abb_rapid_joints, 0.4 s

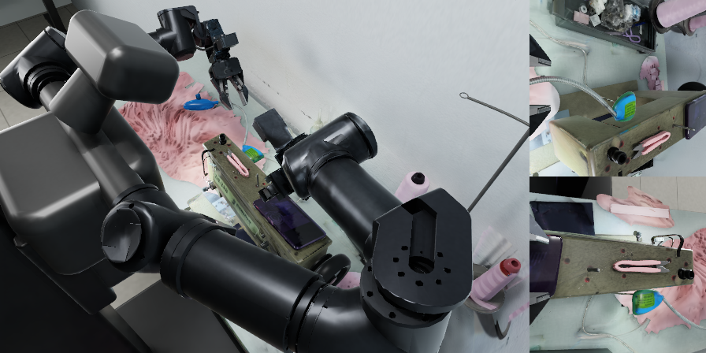R joints 53 -113 -55 -146 -77 48 21, 280 -131 331, 2 46 -89, 100 -4 0, 47. L joints -26 53 -27 -102 15 17 -85, 415 203 274, -14 -73 -66, -98 18 1, 37. Camera -43 -500 1012, 38 48 -79, 78 -62 0
T_ROB_R: MoveAbsJ [53.1,-113.2,-55.0,-145.6,-77.0,47.7,20.8], vmax, fine, tool0;
T_ROB_R: g_MoveTo 46.5;
T_ROB_L: MoveAbsJ [-25.9,53.0,-26.8,-101.6,15.2,17.4,-85.3], vmax, fine, tool0;
T_ROB_L: g_MoveTo 37.3;

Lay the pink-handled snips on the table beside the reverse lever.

T_ROB_R: MoveAbsJ [55.8,-129.9,-61.7,-140.3,-95.0,46.6,6.8], vmax, fine, tool0;
T_ROB_R: g_MoveTo 40.3;
T_ROB_L: MoveAbsJ [-28.3,56.1,-24.2,-100.0,17.9,16.6,-89.4], vmax, fine, tool0;
T_ROB_L: g_MoveTo 38.0;
